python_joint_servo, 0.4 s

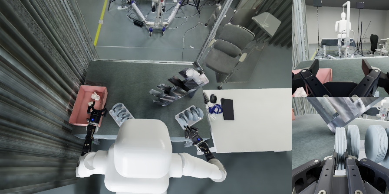R joints 12 -47 30 -62 60 -24 -49, 296 -375 56, 84 51 -17, 52 -85 0, 15. L joints 10 21 4 -93 -66 -12 13, 436 319 210, 97 -19 13, -19 -98 1, 89. Camera -15 -25 1223, 44 -1 -90, 1 -100 2
right.servo_j([0.212, -0.828, 0.525, -1.090, 1.047, -0.421, -0.848])
right.gripper.move(0.015)
left.servo_j([0.182, 0.361, 0.066, -1.626, -1.160, -0.209, 0.222])
left.gripper.move(0.089)

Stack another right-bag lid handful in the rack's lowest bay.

right.servo_j([0.362, -0.972, 0.437, -1.387, 0.899, -0.340, -0.717])
right.gripper.move(0.000)
left.gripper.move(0.088)
